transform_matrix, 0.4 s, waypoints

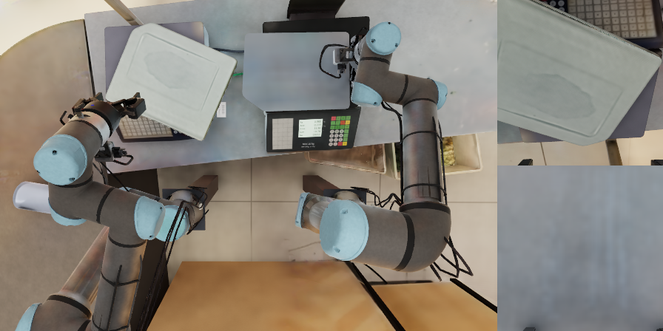R 510 -284 137, 0 -4 -100, 100 3 0, 87. L 376 366 436, 47 1 -88, 0 100 1, 88. Camera 274 35 1255, -8 2 -100, 0 -100 -2
right matrix: -0.034 0.999 0.000 0.510 0.999 0.033 -0.043 -0.284 -0.043 -0.001 -0.999 0.137; gripper: 0.087
left matrix: -0.880 0.000 0.474 0.376 0.006 1.000 0.011 0.366 -0.474 0.012 -0.880 0.436; gripper: 0.088

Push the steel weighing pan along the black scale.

right matrix: -0.038 0.999 0.002 0.509 0.998 0.038 -0.047 -0.279 -0.047 0.000 -0.999 0.176
